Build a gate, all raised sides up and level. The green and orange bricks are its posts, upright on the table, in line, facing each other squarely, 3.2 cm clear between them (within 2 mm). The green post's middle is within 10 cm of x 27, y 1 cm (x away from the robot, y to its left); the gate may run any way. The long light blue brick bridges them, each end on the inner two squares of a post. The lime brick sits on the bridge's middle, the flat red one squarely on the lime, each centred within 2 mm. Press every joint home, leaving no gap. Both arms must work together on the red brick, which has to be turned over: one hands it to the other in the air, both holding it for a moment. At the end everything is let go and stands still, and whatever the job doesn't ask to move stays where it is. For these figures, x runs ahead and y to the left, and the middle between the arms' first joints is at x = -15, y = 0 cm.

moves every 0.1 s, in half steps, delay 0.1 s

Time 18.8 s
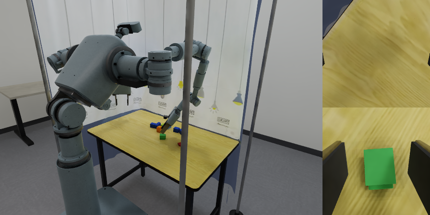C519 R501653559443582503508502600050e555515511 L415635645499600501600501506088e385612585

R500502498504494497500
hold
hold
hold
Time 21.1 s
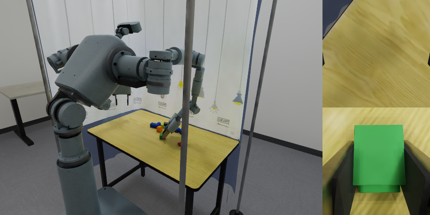C519 R502666559443582502504500600031e550525515 L415635645499600501600501506088e385612585

R503474504486530502500
R507486503471560506500
R499488504459576512500
R491486509456586514500
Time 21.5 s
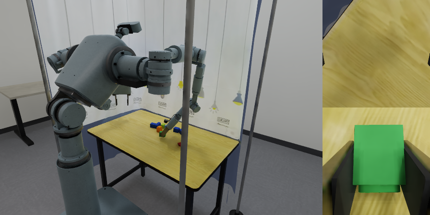C519 R501661560441580508533516593031e551520514 L415635645499600501600501506088e385612585

R489488508454586517500
R491488505453584521500
R491490507451584523500
R489490508451582525500
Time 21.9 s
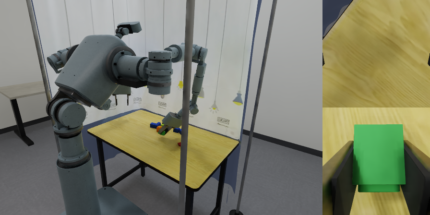C519 R500659562439577519575550543031e552518513 L415635645499600501600501506088e385612585

R489490508451578527500
R487490508450580531500
R487494506450580533500
R486496504449578536500
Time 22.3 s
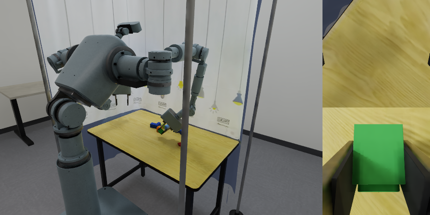C519 R498657564437572529566570472031e554518512 L415635645499600501600501506088e385612585

R487494508447576540500
R487494510449574542500e524514484
R487494508449574542500e528518482
R487492508450572544500
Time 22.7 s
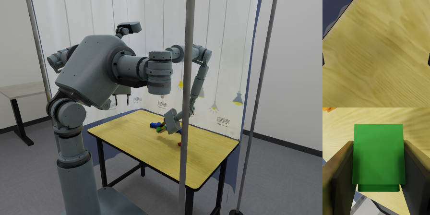C519 R495655566436566539513560421031e557520510 L415635645499600501600501506088e385612585

R487494510450568548500
R487496510451566550500
R489500508458554542500
R491502505467542535500
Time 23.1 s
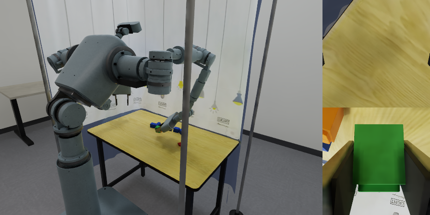C519 R493655568436560548454520414031e561524507 L415635645499600501600501506088e385612585

R495506507481528523500
R499508506490516512500
R498504502495506505500
hold
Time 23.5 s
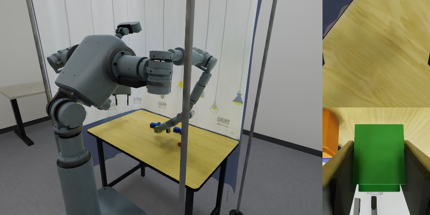C519 R492655569437557552437501422031e562528506 L415635645499600501600501506088e385612585

hold
hold
R494502503
R487504506502498502500
R478510513505496503500
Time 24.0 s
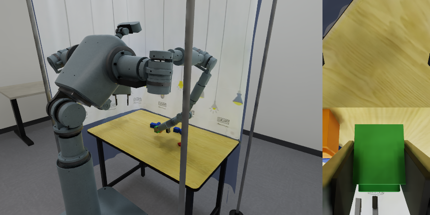C519 R491656569436557552437500422031e562529506 L415635645499600501600501506088e385612585

R474520516505496503500
R474528516
R476532514
R483524509e499536494
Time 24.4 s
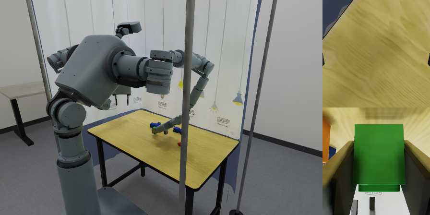C519 R486661573434554552438501421031e560536508 L415635645499600501600501506088e385612585

R490518503e507530491
R500514502
R504512499
R504508499
